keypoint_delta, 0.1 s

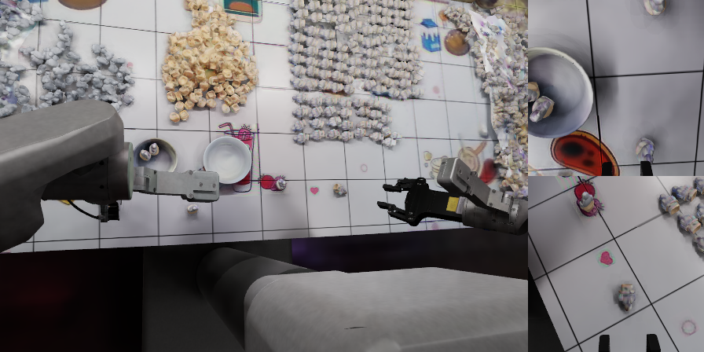R 440 592 62, -53 82 20, 40 3 91, 30. L -60 639 60, 1 100 1, 3 1 -100, 23. Camera 699, 29 94 15, 95 -30 0

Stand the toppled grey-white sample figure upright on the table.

R505514489491493514499489520 L492500486500499489502501498
